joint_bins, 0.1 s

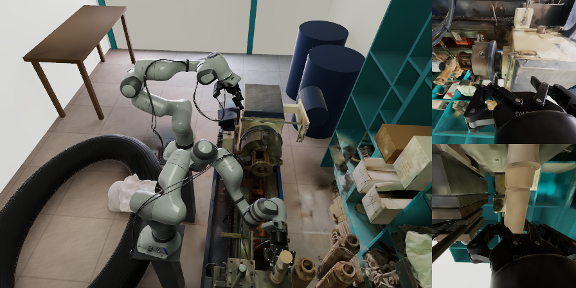R joints -104 -81 109 -121 -15 129 117, 535 -475 520, -3 -100 0, 100 -3 -1, 50. L joints 2 -64 10 -160 4 125 7, 349 363 739, 50 -3 -87, -1 100 -4, 88. Camera 303 -902 1706, -6 69 -72, 100 9 0

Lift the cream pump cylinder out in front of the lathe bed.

130 131 126 127 127 127 126 29 127 128 128 129 128 126 129 255
